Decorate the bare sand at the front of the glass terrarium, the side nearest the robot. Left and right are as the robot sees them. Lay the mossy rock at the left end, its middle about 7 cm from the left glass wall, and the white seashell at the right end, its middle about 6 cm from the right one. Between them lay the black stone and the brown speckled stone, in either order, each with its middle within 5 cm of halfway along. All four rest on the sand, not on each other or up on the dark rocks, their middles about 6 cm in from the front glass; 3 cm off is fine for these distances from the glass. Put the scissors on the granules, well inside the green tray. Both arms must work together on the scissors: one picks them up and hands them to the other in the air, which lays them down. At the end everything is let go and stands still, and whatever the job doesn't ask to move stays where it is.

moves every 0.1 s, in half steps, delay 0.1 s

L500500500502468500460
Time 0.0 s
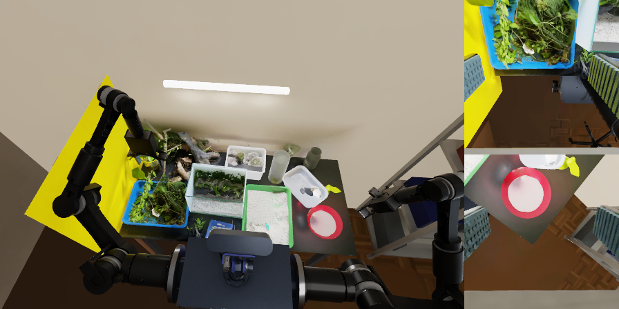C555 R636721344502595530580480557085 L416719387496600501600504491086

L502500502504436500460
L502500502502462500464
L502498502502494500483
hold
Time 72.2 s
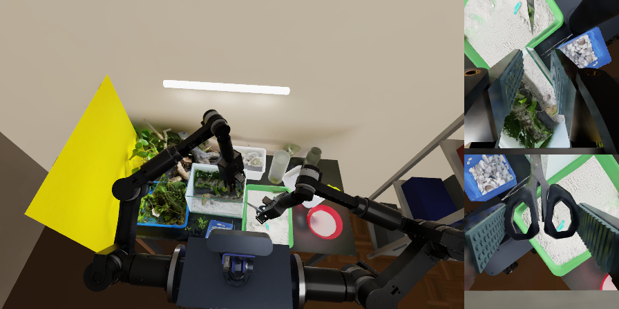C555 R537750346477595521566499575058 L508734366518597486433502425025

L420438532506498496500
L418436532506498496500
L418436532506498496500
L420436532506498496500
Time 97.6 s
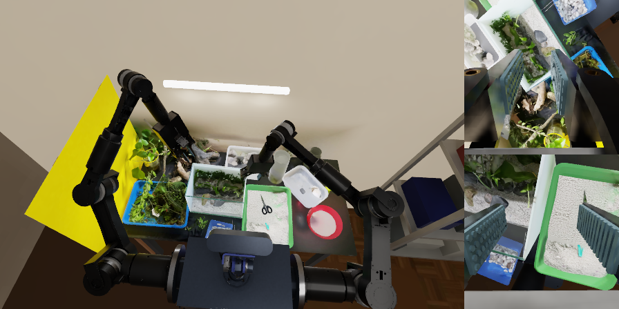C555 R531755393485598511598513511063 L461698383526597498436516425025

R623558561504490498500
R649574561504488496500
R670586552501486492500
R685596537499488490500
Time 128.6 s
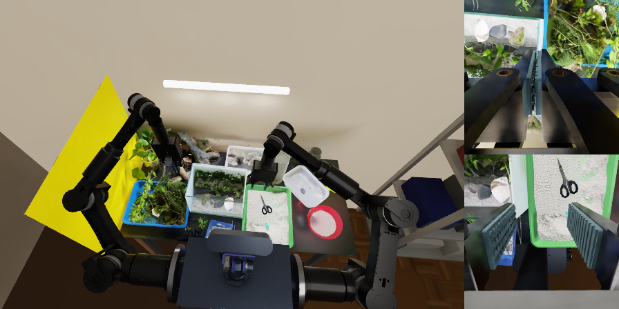C555 R533741373498599510599503488047 L443728386507600499400507504001

L500500500500500500505
L500500500500500500505
L500500500500500500540
L500500500500500500540
L500500500500500500539
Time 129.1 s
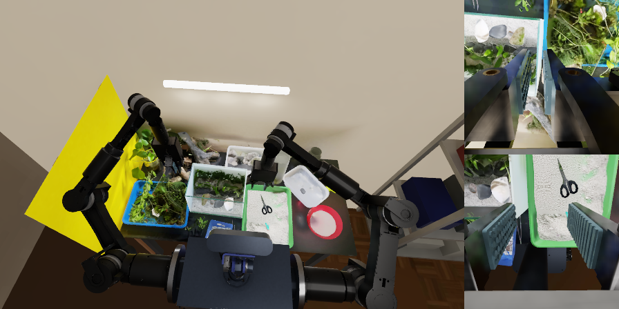C555 R533741373498599510599503488047 L443728386507600499400507504031

L500500500500500500520
L500500500500500500508
hold
hold
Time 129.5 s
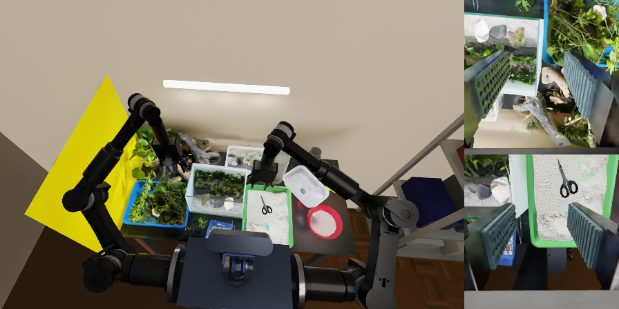C555 R533741373498599510599503488047 L443728386507600499400507504049

hold
hold
hold
hold
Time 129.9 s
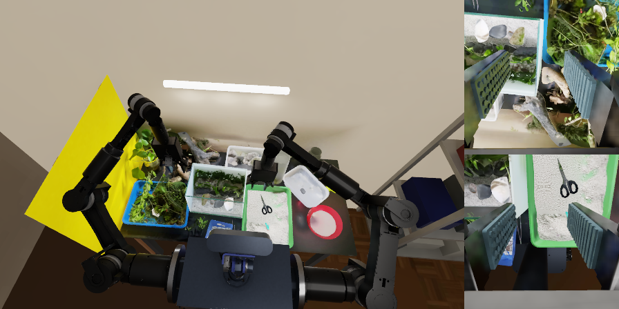C555 R533741373498599510599503488047 L443728386507600499400507504049

hold
hold
hold
hold
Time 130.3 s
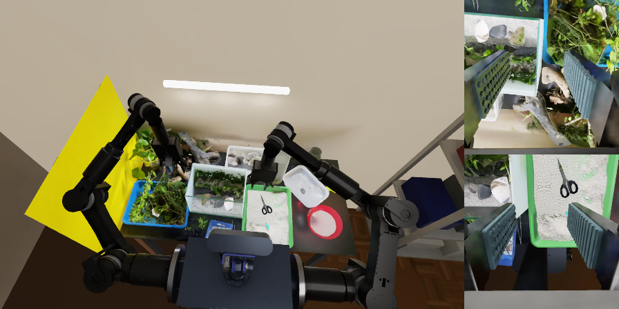C555 R533741373498599510599503488047 L443728386507600499400507504049

hold
hold
hold
hold
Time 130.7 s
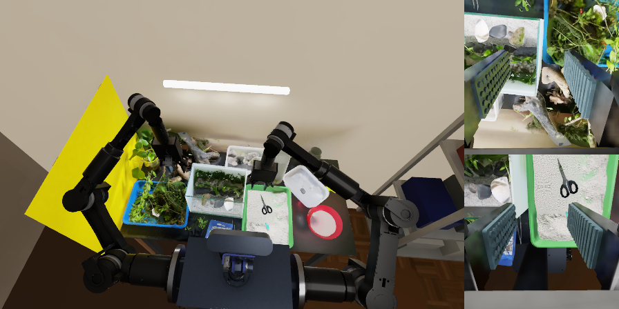C555 R533741373498599510599503488047 L443728386507600499400507504049

done
